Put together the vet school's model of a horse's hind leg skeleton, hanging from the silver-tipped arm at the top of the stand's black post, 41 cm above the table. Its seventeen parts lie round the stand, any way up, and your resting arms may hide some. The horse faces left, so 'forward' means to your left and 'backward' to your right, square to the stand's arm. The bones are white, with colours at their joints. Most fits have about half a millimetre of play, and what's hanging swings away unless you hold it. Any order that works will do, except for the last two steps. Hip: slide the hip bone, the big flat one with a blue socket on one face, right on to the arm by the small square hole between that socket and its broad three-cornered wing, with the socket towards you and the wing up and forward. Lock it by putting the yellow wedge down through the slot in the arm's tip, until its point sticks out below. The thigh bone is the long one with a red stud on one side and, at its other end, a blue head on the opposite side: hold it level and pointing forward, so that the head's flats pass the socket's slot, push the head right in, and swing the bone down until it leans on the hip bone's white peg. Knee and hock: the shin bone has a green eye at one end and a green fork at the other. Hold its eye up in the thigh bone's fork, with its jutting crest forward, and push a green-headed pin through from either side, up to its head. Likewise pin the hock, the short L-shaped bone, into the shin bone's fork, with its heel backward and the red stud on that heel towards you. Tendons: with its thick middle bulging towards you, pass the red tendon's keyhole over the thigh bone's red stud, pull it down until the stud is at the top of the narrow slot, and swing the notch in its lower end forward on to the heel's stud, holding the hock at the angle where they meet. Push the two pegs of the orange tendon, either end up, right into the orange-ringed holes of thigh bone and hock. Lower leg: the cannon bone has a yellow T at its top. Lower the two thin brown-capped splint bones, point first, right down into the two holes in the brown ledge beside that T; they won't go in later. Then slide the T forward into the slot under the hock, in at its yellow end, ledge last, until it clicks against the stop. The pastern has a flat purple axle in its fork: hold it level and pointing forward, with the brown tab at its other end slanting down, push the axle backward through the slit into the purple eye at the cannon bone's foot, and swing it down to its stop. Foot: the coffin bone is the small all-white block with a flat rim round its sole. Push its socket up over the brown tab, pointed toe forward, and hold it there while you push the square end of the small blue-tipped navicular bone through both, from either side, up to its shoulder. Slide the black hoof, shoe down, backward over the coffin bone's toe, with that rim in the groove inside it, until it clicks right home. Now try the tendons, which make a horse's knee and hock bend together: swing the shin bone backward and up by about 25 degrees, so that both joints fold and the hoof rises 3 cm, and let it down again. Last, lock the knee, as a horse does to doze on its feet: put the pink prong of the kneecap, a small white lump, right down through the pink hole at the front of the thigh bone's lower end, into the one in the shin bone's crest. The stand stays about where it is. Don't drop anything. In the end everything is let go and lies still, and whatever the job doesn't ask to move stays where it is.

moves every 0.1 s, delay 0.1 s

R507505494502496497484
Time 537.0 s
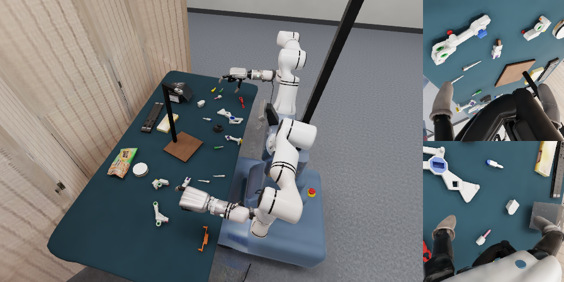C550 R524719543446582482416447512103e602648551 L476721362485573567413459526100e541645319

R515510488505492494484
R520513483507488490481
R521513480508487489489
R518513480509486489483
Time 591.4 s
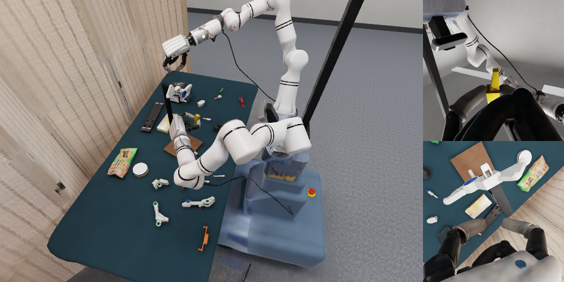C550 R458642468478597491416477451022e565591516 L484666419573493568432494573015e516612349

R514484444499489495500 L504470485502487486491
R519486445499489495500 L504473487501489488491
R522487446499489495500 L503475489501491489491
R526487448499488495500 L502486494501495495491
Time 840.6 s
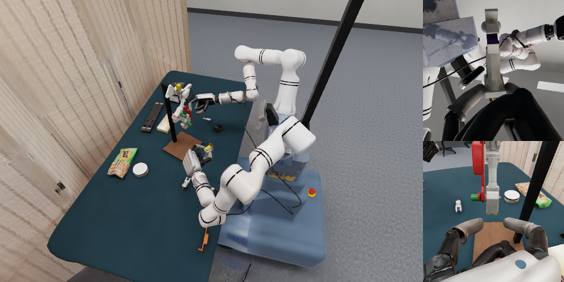C550 R476709476443533425420496560028e544658527 L494703407568492573427486567024e516646336

L496521514500498498490
L493525518
L493530522501498498490
L495520516
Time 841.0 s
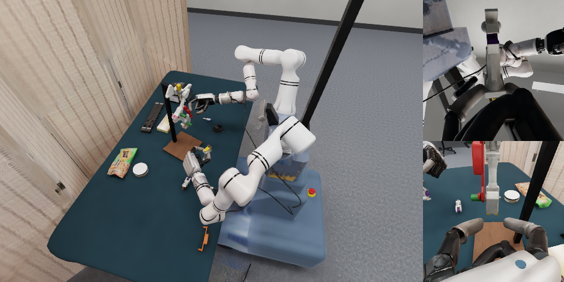C550 R476709476443533425420496560028e544658527 L492713413566491575425488565024e515655340

L492517518501499498490
L486518522501498498490
L485521527
L490515519501499499490
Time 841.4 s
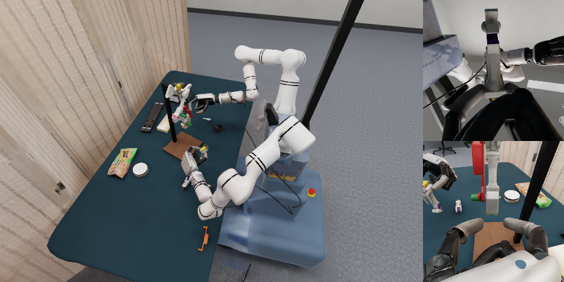C550 R476709476443533425420496560028e544658527 L487721421564488576423489563024e515664346

L488510521501499498490
L483510526500498498490
L481511531500498499490
L488508522
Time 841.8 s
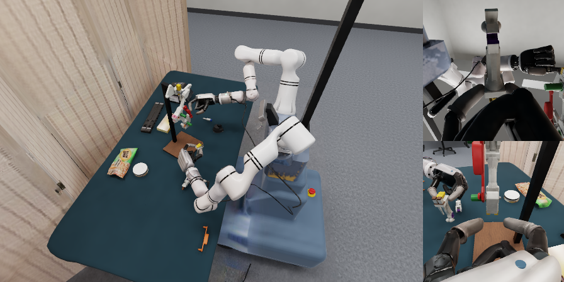C550 R476709476443533425420496560028e544658527 L481726430561486578421491561024e514671353

L488505522501499499490
L483503527501499498490
L481503533501499498490
L488502524
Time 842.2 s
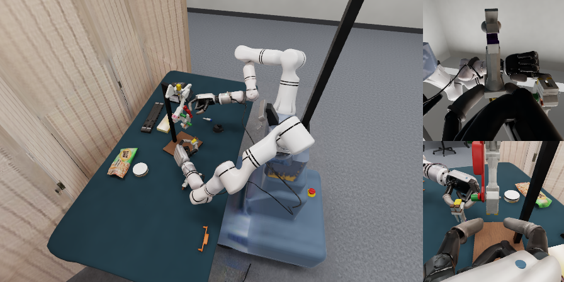C550 R476709476443533425420496560028e544658527 L475728440560484579420493559024e513676362

L490501524500499500490
L486500529500498499490
L485499532
L489499525501499499490
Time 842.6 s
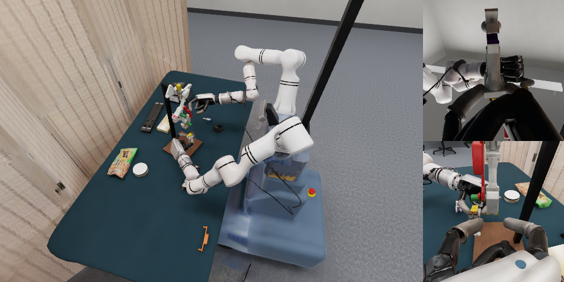C550 R476709476443533425420496560028e544658527 L469729451558483580418494558024e513679370

L493500520
L495500517
L496500516
L498500513
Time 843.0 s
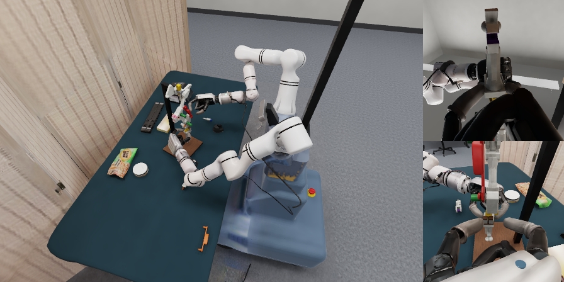C550 R476709476443533425420496560028e544658527 L465728458556481580418494556024e516684379

L498500510500500500490
L498501508
L498501507
L498500505
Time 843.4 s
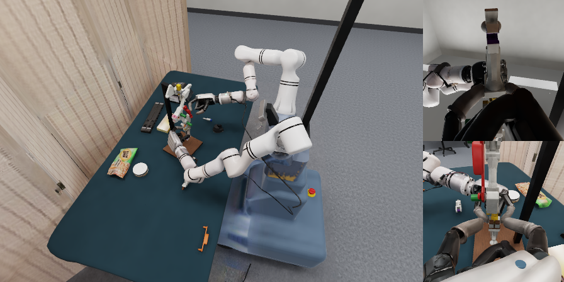C550 R476709476443533425420496560028e544658527 L464728462556482581417495556024e518685383

L500499505
L502498505
L503498505
L501499503
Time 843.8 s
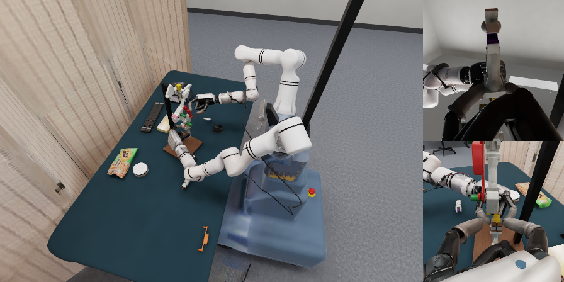C550 R476709476443533425420496560028e544658527 L465728464556482581418494556024e518685384

hold
hold
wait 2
R500501500499500500500
R493504491
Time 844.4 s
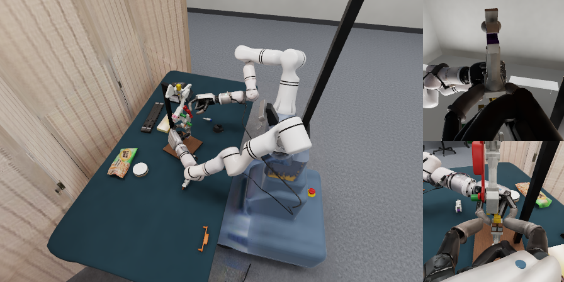C550 R476709476443533425420497560028e543659527 L465727465556482581418494556024e518685384

R488507485
R490506484
R492505488
R492505490
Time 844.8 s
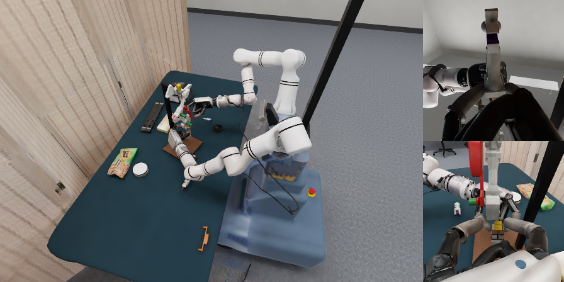C550 R472712471443532425420497560028e541661523 L465727465556481580418494556024e518685385

R493504490
R494503492
R496502495
R497502496
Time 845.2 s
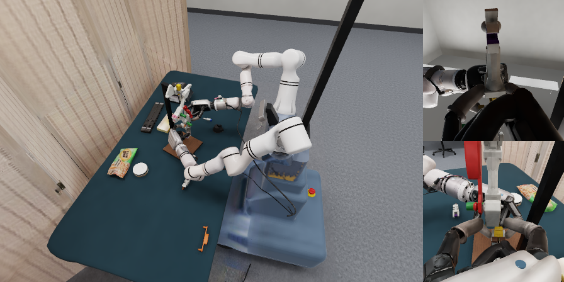C550 R470713468443532425420497560028e540663520 L465727465556481580418494556025e518685385

R496502496
R496502494
R497502496
R498501498500499500468
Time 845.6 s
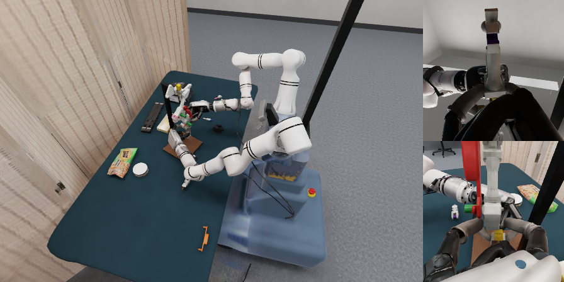C550 R468714466443532425420497560028e539663518 L465727465556481580418494556025e518685385

R499500500500500500468
R499499501500500500485
R499500501500500500485
R499500500500500500485
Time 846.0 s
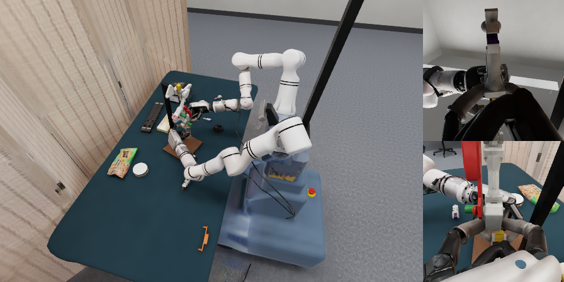C550 R468714466443532424419497559020e539663518 L465727465556481580418494556025e518685385

R500500501
R501501502
R501501502
R500501502
hold
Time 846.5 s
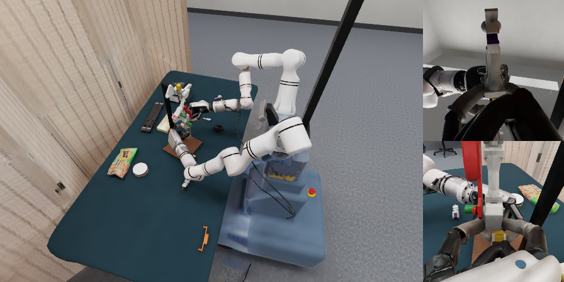C550 R468714466443532424419497559020e539663518 L465727465556481580418494556025e517685384

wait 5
L506498502499501499490
L511497503498501498490
L510496503497500499490e470463473
L505487502e479470480
L501484502
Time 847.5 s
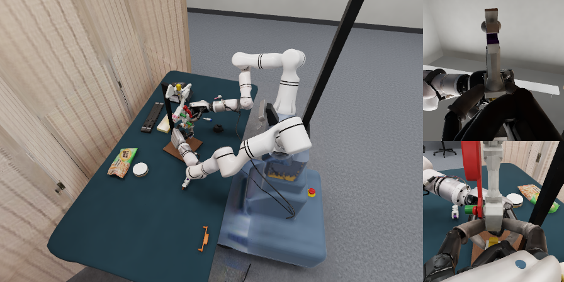C550 R468714466443532424419497559020e539663518 L469728466558483580418496558025e512678379

L499488501
L498490499
L498495499
L498498499
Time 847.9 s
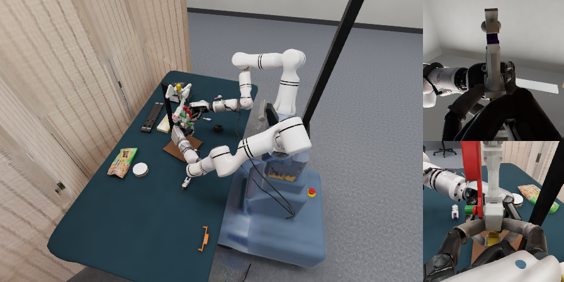C550 R468714466443532424419497559020e539663518 L469723467557482580418497557025e508672375

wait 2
L499499499
L498498498
L497498497
L497499496
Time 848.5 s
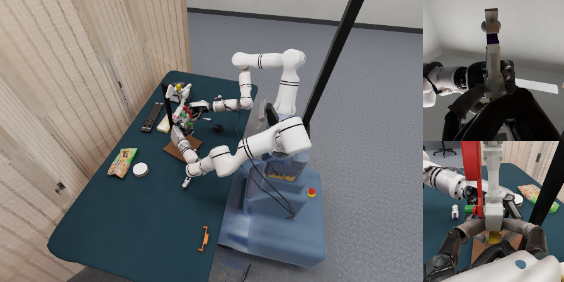C550 R468714466443532424419497559020e539663518 L469723466557483580418497557025e508671375

L497500496
L497500496
L497500496
L497500496
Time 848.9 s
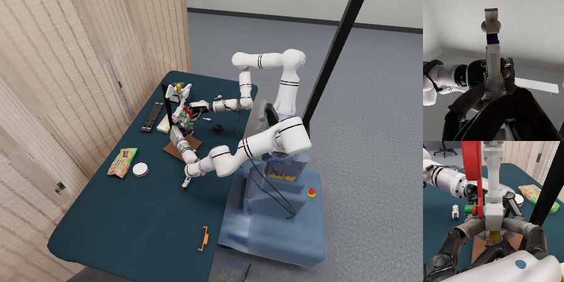C550 R468714466443532424419497559020e539663518 L468722466557482580418497558025e508671375

L496500495
L495500495
L495500496
L496500497
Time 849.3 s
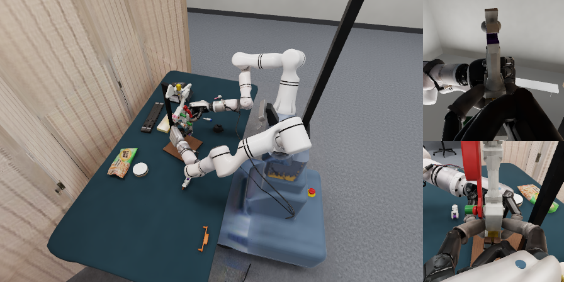C550 R468714466443532424419497559020e539663518 L468722465558482580419497558025e508671375

L497500498
L497500498
L497500498
L497500498
L498500499
L498500499
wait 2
L498500498500497501490
R501501500 L496500496500494501490
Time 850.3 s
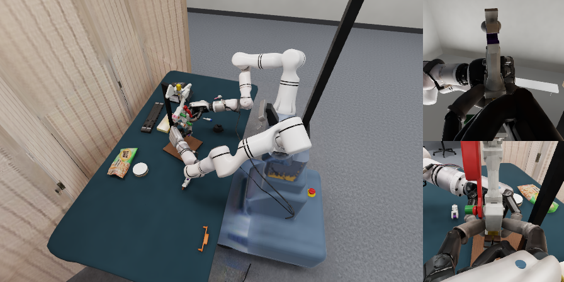C550 R468714466443532424420497559020e539663518 L467722464557483580418496557025e508671374

L496499494500496499490
L496500494500500499490
R500501500 L496500495500506500490
R500500502 L495500495499510502490
